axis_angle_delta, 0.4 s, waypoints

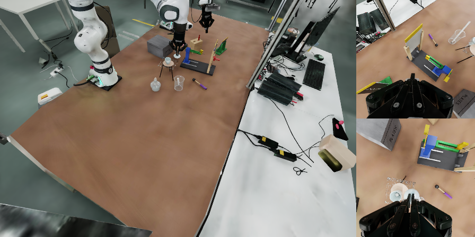R 409 -195 208, -2 -2 -100, 94 34 -3, 7. L 494 149 254, 32 -29 -90, -68 -74 -1, 0. Camera 860 -1147 876, -22 54 -81, 89 46 7

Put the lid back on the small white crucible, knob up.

right position: -3.6 -2.4 0.9; rotation: 0.48 -0.28 -0.83 2.8; gripper: 0.0
left position: 0.0 0.0 0.0; gripper: 0.0
